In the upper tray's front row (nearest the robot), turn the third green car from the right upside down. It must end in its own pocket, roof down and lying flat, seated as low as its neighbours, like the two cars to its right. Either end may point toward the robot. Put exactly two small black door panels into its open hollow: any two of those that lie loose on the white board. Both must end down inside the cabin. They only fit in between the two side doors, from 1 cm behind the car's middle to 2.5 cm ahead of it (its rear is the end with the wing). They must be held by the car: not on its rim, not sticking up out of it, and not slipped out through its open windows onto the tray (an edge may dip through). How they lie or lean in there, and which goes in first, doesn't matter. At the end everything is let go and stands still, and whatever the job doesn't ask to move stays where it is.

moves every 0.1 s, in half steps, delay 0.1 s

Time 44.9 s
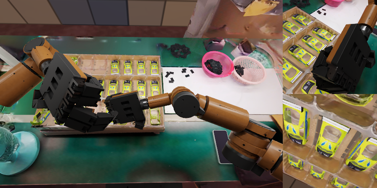C565 R480667304507584554594513468040e596614265 L465603277549587502585453476067e371599280

hold
hold
R502500500
R504500500
R504500500
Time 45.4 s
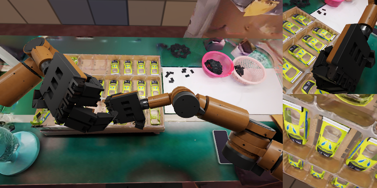C565 R480667304507584554594513468040e596614265 L465603277549587502585453476067e371599280

R506500500
R500500500
R500500500
hold
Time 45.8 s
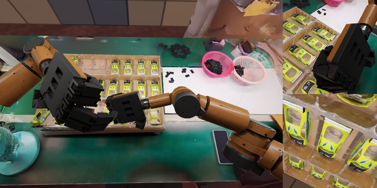C565 R480667304507584554594513468040e597615265 L465603277549587502585453476067e371599280

hold
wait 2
R502502500500500500505
R502504500500500500505
R504504500
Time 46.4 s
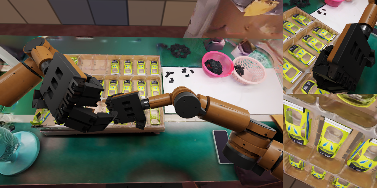C565 R481667304507584554594513469044e597615265 L465603277549587502585453476067e371599280

R504502500
R502504500
R500506500e505492510
R500506498e505490512
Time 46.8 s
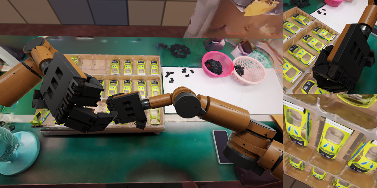C565 R481668304507584554594513469044e598615265 L465603277549587502585453476067e371599280

R500500500
R500500500
hold
hold
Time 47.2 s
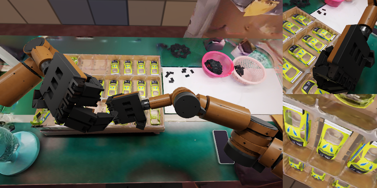C565 R481668304507584554594513468044e598614266 L465603277549587502585453476067e371599280

hold
hold
R500500500500500500511
R500500500500500500511
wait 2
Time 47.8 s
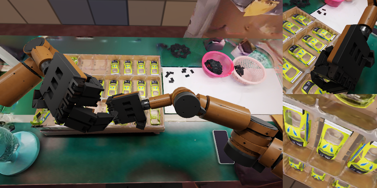C565 R481668304507584554594513468055e598614266 L465603277549587502585453476067e371599280

hold
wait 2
R500498500500500500510
R502498500500500500510
R502490500
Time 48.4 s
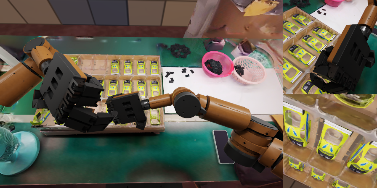C565 R481668304507584554594513469062e598614266 L465603277549587502585453476067e371599280

R502484500
R500466502
R500450502
R521430519500512506500
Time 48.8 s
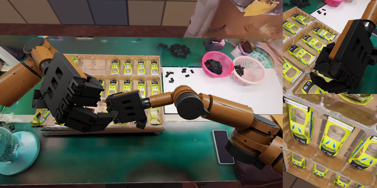C565 R481663303507584553594512468063e601612269 L465603277549587502585453476067e371599280

R542416535497522512500e579490545
R552416541499524512500e578498533
R553414543499526512500
R550414539499526512500
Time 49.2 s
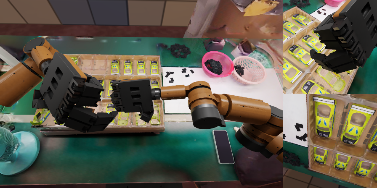C565 R490645310509587549586518452063e613612275 L465603277549587502585453476067e371599280

R550414539497526512500
R548410539497526514500
R548410539497526514500
R548412537495526514500
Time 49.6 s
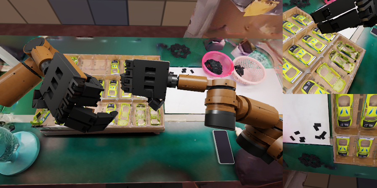C565 R501626319511588545573524436063e617618272 L465603277549587502585453476067e371599280

R548410537495526514500e468520474
R527448520498514508500e471516478
R502486498
hold
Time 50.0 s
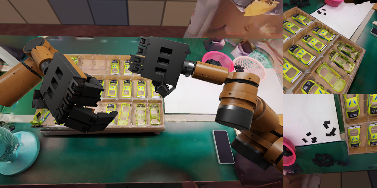C565 R508613325511590541561527426063e613621268 L465603277549587502585453476067e371599280

hold
R498500498e502500500
R492504496502496502500e506500502
R485508489502490502500e512498505
R479514483500488502500e513494509
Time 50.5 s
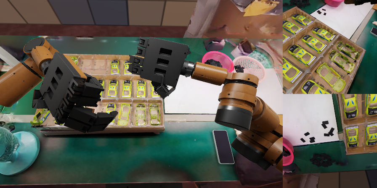C565 R506614324509590542563528428063e615621269 L465603277549587502585453476067e371599280

R475518480500486504500e519494511
R475524480500484504500e523494511
R477530481498484506500e527492514
R479534481496486508500e531492514
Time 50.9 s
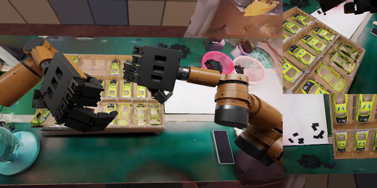C565 R501618319501590543570530435064e619619271 L465603277549587502585453476067e371599280

R485540487493490510500e533490514
R492544496491492511500e535490514
R502546506489496511500e537488514
R513548519485504511500e537486512
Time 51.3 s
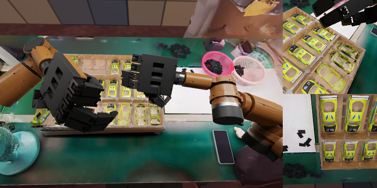C565 R498626317489592537572533439064e626617274 L465603277549587502585453476067e371599280

R524552536485510511500e539486512
R537556552487516511500e539486510
R554560571489524509500e540488506
R567562580483530511500e540486506
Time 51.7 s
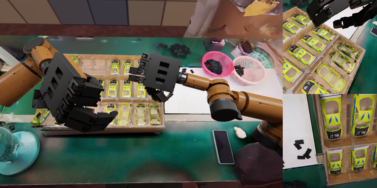C565 R504636326484594530563533429064e634614276 L465603277549587502585453476067e371599280

R582566591486534507500e540486506
R600568600492538503500e538486504
R612566601492540503500e536486504
R624566600494542500500e534488502
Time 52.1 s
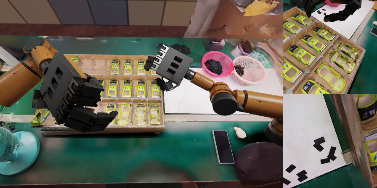C565 R522650347485596525539529413064e642611278 L465603277549587502585453476067e371599280

R632562592496542498500e532488502
R633556580496540496500e528488502
R628548570498536494500e524490500
R615538555500532496500e520492499
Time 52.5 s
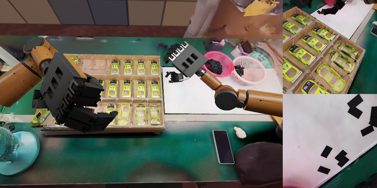C565 R550662366495597526511526404063e649609278 L465603277549587502585453476067e371599280

R598532542500526496500e516494499
R572524529498518496500e512496499
R541512515500512496500e506498500
R516504505e502498500
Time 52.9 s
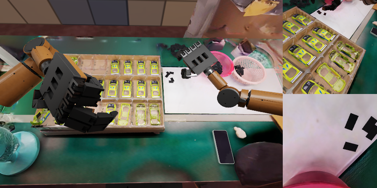C565 R569668374503597526495526404063e652608278 L465603277549587502585453476067e371599280

hold
hold
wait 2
R508510502e500502498
R529534510498502502500e496510496
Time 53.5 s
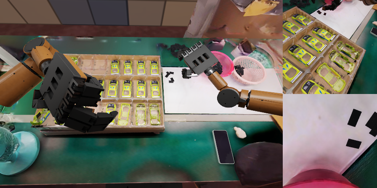C565 R570669374503597526494526404063e652608278 L465603277549587502585453476067e371599280

R553558515e493518492
R561564514e491522487
R552556507502498496500e491522487
R532536500e493514492
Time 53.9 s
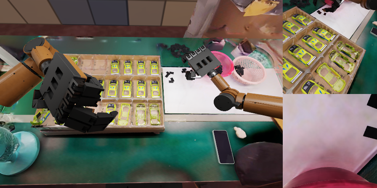C565 R580679377502597525493525404064e651611276 L465603277549587502585453476067e371599280

R512516499e498506498
R502504500
hold
hold
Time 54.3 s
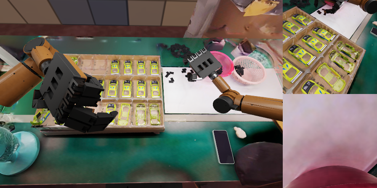C565 R583682377503597526494526404064e650613275 L465603277549587502585453476067e371599280

hold
R500502500
R500504500
R500506500
R500506500
R500504500
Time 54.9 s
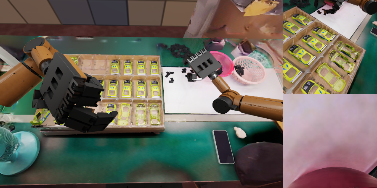C565 R583683377503597526494526404064e649613275 L465603277549587502585453476067e371599280

R500504500
R500506500
R500504500
R500504500
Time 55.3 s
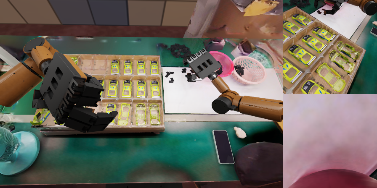C565 R583684377503597526494526404064e648614275 L465603277549587502585453476067e371599280

R500504500
R500506500
R500504500
R500504498
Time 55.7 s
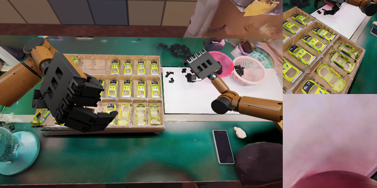C565 R583685377503597526494526404064e647614274 L465603277549587502585453476067e371599280

R500504500
R500500500
R500500500
R500498502
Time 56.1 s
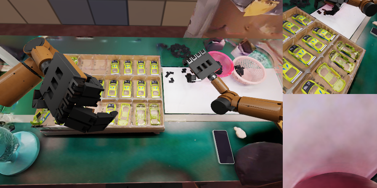C565 R583685377503597526494526404063e647615274 L465603277549587502585453476067e371599280

R500498500
hold
R500502500
R500504500
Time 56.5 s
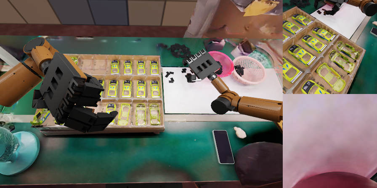C565 R583685377503597526494526404063e648614274 L465603277549587502585453476067e371599280

R499502486
R500502474
R500502472
R500502476
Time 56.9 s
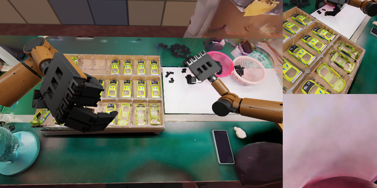C565 R582686374503596526494526404063e650614274 L465603277549587502585453476067e371599280

R500500474
R498500472
R498502472
R500502472
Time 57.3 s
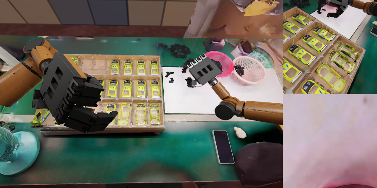C565 R582686368503596526494526404063e654614272 L465603277549587502585453476067e371599280

R500500472
R499500482
R500492494
R500482498
